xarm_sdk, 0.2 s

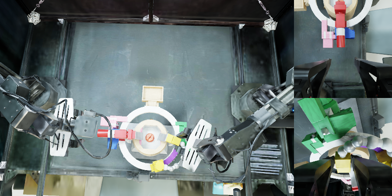R -187 -104 250, 13 38 -92, -92 39 3, 26. L -174 190 324, -1 -33 -94, -100 3 0, 44. Camera -254 -10 1008, 27 1 -96, 4 -100 0
right.set_servo_cartesian([-187.0, -104.4, 249.6, 178.3, 23.6, -113.6])
right.set_gripper_position(368)
left.set_servo_cartesian([-173.7, 190.4, 323.6, -179.7, -19.2, -91.8])
left.set_gripper_position(630)

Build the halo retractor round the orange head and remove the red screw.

right.set_servo_cartesian([-182.2, -101.6, 250.4, 178.0, 23.4, -111.8])
right.set_gripper_position(653)
left.set_servo_cartesian([-173.5, 190.4, 323.5, -179.7, -19.2, -91.8])
left.set_gripper_position(639)
